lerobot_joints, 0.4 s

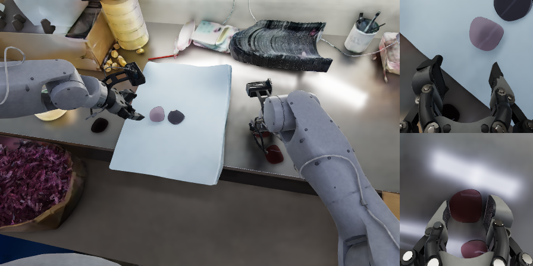R joints -7 -44 12 -78 -10 12 66, 565 -252 12, 35 15 -93, 34 -94 -2, 54. L joints 148 57 -135 -87 -19 -5 -31, 543 148 54, 36 -31 -88, -72 -69 -6, 64. Camera 166 -185 697, 45 15 -88, 20 -98 -7
{"right_j1.pos": -7.0, "right_j2.pos": -43.6, "right_j3.pos": 11.5, "right_j4.pos": -78.1, "right_j5.pos": -10.3, "right_j6.pos": 12.0, "right_j7.pos": 65.8, "right_grip.pos": 44, "left_j1.pos": 147.8, "left_j2.pos": 57.0, "left_j3.pos": -135.1, "left_j4.pos": -87.3, "left_j5.pos": -18.5, "left_j6.pos": -4.5, "left_j7.pos": -31.1, "left_grip.pos": 53}

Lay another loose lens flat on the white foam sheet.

{"right_j1.pos": -7.0, "right_j2.pos": -43.8, "right_j3.pos": 11.4, "right_j4.pos": -78.3, "right_j5.pos": -10.6, "right_j6.pos": 12.7, "right_j7.pos": 66.0, "right_grip.pos": 27, "left_j1.pos": 141.8, "left_j2.pos": 43.2, "left_j3.pos": -131.8, "left_j4.pos": -103.9, "left_j5.pos": -26.7, "left_j6.pos": 23.3, "left_j7.pos": -29.8, "left_grip.pos": 53}
